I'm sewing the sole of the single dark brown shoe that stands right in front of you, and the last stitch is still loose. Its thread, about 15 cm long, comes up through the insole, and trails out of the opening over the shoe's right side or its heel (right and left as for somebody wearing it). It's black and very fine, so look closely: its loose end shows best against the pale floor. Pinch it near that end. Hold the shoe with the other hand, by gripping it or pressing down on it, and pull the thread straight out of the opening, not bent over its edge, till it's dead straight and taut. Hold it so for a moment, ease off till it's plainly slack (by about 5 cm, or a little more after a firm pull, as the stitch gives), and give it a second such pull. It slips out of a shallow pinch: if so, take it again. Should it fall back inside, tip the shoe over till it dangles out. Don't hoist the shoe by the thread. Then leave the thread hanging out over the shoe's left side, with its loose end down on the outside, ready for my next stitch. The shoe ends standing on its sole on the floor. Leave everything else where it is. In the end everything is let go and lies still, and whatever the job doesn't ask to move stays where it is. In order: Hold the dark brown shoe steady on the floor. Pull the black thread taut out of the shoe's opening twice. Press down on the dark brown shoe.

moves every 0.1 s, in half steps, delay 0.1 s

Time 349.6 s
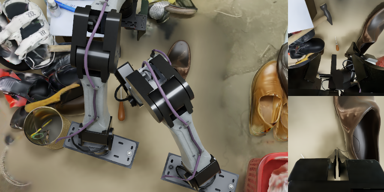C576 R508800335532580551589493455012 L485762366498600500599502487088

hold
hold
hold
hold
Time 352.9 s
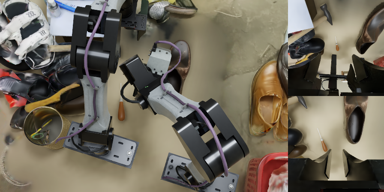C576 R504768325508588547596507471030 L485762366498600501599502487088

hold
hold
hold
hold
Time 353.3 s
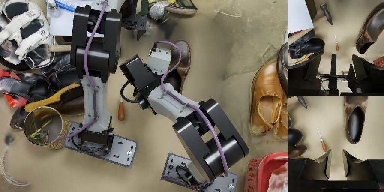C576 R504768325508588547596507471030 L485762366498600501599502487088

hold
hold
hold
hold
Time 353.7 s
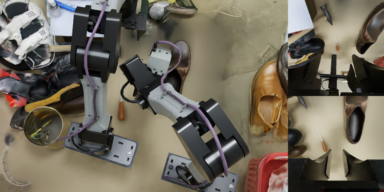C576 R504768325508588547596507471030 L485762366498600501599502487088

hold
hold
hold
hold
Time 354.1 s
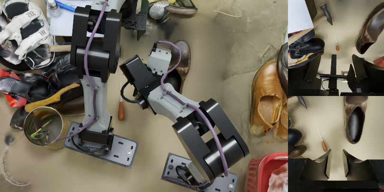C576 R504768325508588547596507471030 L485762366498600501599502487088

hold
hold
hold
hold
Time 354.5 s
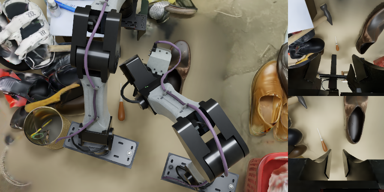C576 R504768325508588547596507471030 L485762366498600501599502487088

hold
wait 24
R508506525496500499493 L479480507
R514514550491498499493 L458460513
R512516557489498499495 L452454513
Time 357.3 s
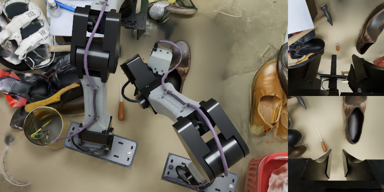C576 R507768327510588547595506469024 L483760369499600503599502488087

R500530567484492501489 L452456501
R495540564478486505489 L460462486490504501500
R499548570477486505493 L465462482490506501500
R502558565475486506493 L475472481490506501500
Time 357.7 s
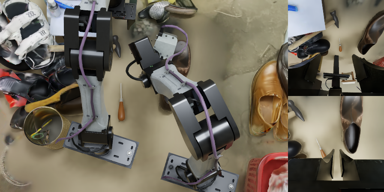C576 R510772340511590542594504467013 L476754372499600505599502490087

R499566555472484505493 L485482480492506501500
R496572547470484505500 L495488477492506501500
R498582534468484504496 L497490478492504501500
R500590525468486504500 L498490480492504501500
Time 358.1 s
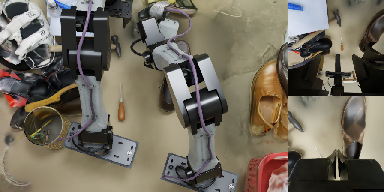C576 R512780353509593536595502470000 L475753372498600504599502489087

R501596516468486504500 L498492480492502501500
R501602504470488505500 L498492486
R501606496475490506500 L499492492
R498590488479492507500 L499494496
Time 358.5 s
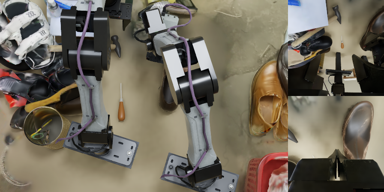C576 R514793358509596528596499472000 L474752370498600500599502488087

R498578486483492507500
R496568493490492507500
R494550500494494508500
R494540500496494508500
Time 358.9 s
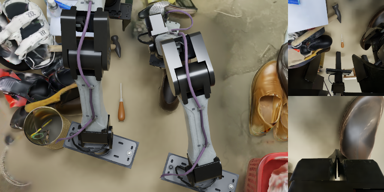C576 R517801356510597523596497473000 L474752370498600500599502488087

R493530498496494508500
R494528494494494508500
R496528489492494507500
R499530484492496507500
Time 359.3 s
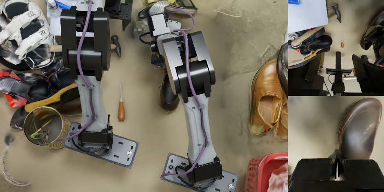C576 R517801357509596525596498473000 L474752370498600500599502488087

R498530482492496507500
R500530479491496505500
R503530476489496506500
R506528473489496504500
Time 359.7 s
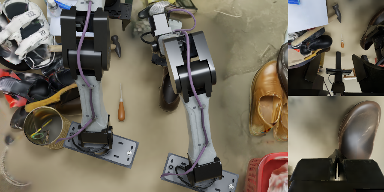C576 R518801358508596526596499474000 L474752370498600500599502488087

R508528472489496504500
R512528471488496502500
R512528471488496502500
R512528471488496502500
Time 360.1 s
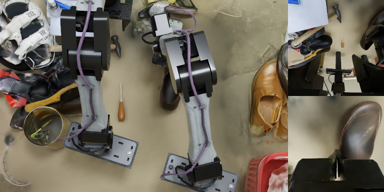C576 R518801358506596526597501474000 L474752370498600500599502488087

R504516472487496500500
R496504474487496500500
R488476470487496498500
R481448468489496499500
R478422457493498498500
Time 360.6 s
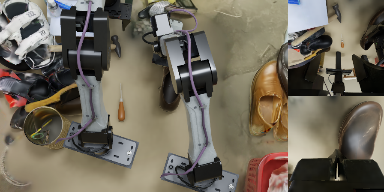C576 R518800358506597526597501474000 L474752370498600500599502488087

R476408451498498501500
R473420448500498500500
R474434437503500501514
R478444425504502501507
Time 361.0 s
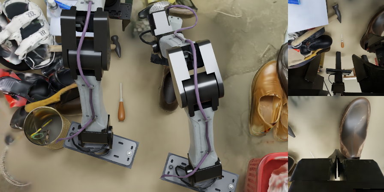C576 R516786354505595530597503476001 L474752370498600500599502488087

R478452425506502500500
R477454434511502503510
R474460445516502503514
R475468449516502503509
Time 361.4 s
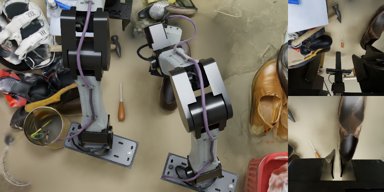C576 R514777340506594534597503476018 L474752370498600500599502488087

R475474462514502504500
R477480474514504504512
R481486479511504503512
R481492481509504503507
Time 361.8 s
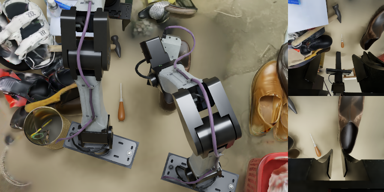C576 R513774333506592540597504476030 L474752370498600500599502488087

R482494483508502504500
R483494485508502504500
R481492487508502504500
R481492487508502504500
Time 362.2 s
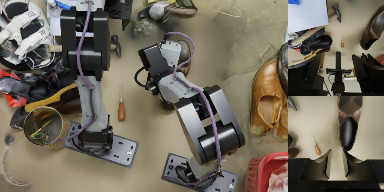C576 R512773330507590542597504476030 L474752370498600500599502488087

R482492489508502504500
R485494492506502505500
R485496499
R485498500
